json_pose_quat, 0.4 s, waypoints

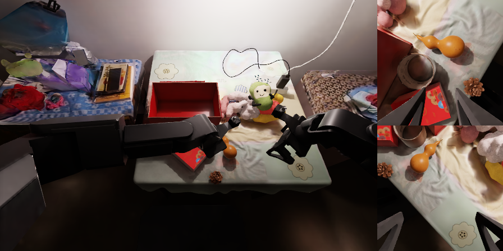R 434 -259 171, 21 26 -94, 75 -66 -1, 99. L 446 -63 117, 15 -30 -94, -89 -46 1, 41. Base. Camera 219 26 653, 50 -1 -87, 0 -100 1
{"right": {"position": [0.434, -0.259, 0.171], "rotation": [0.075, -0.898, -0.406, -0.152], "gripper": 0.099}, "left": {"position": [0.446, -0.063, 0.117], "rotation": [0.091, 0.842, -0.513, 0.143], "gripper": 0.041}, "base": [0.000, 0.000, 0.000]}

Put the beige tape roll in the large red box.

{"right": {"position": [0.435, -0.259, 0.171], "rotation": [0.074, -0.898, -0.405, -0.152], "gripper": 0.100}, "left": {"position": [0.445, -0.063, 0.117], "rotation": [0.092, 0.842, -0.512, 0.143]}, "base": [0.019, 0.001, -0.003]}
